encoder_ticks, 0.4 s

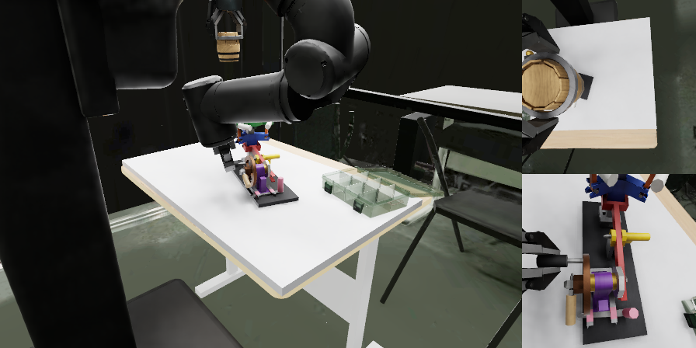R joints 153 -141 -72 -123 -92 -40 -64, 170 -18 85, 37 26 -89, -32 -87 -39, 17. L joints 35 140 46 -136 -104 -56 32, 324 188 382, 0 -1 -100, 100 -7 1, 81. Camera -279 -695 402, 59 71 -40, 77 -64 0
3787,443,1223,653,1004,1597,1318,17,2445,3641,2567,506,865,1410,2417,81

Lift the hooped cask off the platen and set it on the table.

3787,443,1223,653,1004,1597,1318,0,2513,3615,2519,510,857,1410,2327,41
